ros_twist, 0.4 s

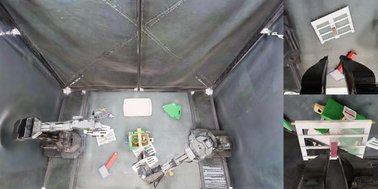R -77 -31 162, 68 1 -73, -36 87 -33, 10. L 25 246 166, 0 0 -100, 0 -100 0, 21. Camera -208 8 1243, 44 -2 -90, 0 -100 3

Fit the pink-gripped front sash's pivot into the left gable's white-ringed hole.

right_twist: {linear: {x: 0.040, y: -0.016, z: 0.021}, angular: {x: 0.45, y: -0.40, z: -0.31}}
right_gripper: {position: 0.000}
left_twist: {linear: {x: 0.000, y: 0.000, z: 0.000}, angular: {x: 0.00, y: 0.00, z: 0.00}}
left_gripper: {position: 0.021}
